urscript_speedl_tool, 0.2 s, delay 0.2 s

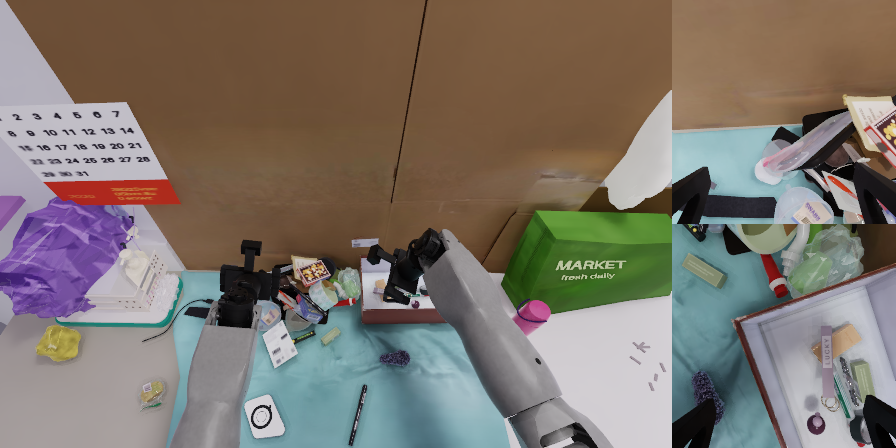R 140 777 429, -34 94 11, 32 1 95, 90. L -209 722 437, -7 61 79, 99 15 -3, 89. Base. Camera 968, 0 77 63, 100 1 0

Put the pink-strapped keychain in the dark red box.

speedl(in_tool([-0.003, 0.002, -0.002, 0.00, 0.00, 0.00]), a=5) # right
rq_move(0) # right
speedl(in_tool([0.000, 0.000, 0.000, 0.00, 0.00, 0.00]), a=5) # left
rq_move(0) # left
set_base([0.000, 0.000, 0.00])
